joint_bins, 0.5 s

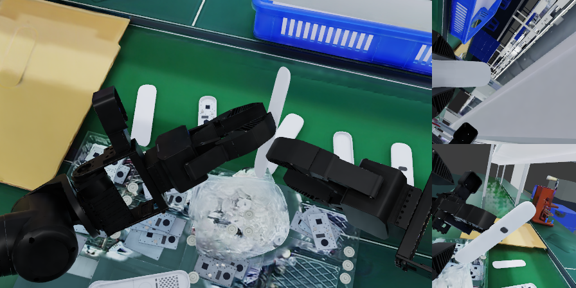R joints -88 -61 96 -124 -153 10 -4, 426 29 280, 30 91 -27, 18 -34 -92, 72. L joints -43 60 -73 -114 93 -25 -14, 497 63 256, 61 -76 22, -72 -41 56, 35. Camera 145 22 762, 50 15 -85, 29 -96 0

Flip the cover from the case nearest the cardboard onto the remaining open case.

119 136 127 137 122 148 118 199 133 128 120 138 42 99 166 67
